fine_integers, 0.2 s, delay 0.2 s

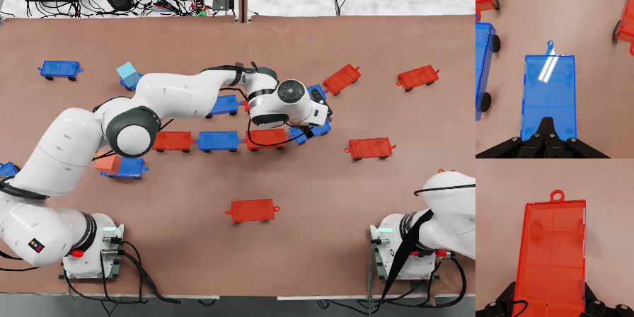R 117 -765 26, 21 36 -91, 53 -82 -21, 72. L 385 -226 59, 13 -32 -94, -91 -40 1, 0. Camera -93 17 1041, 34 1 -94, 0 -100 -1
11699,-76536,2622,-27056,-7358,-4426,7188,38537,-22570,5912,24400,-15865,4330,0

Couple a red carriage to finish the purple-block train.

12325,-76716,7597,-26997,-7428,-4445,3198,38622,-22671,5000,24509,-15854,4367,0
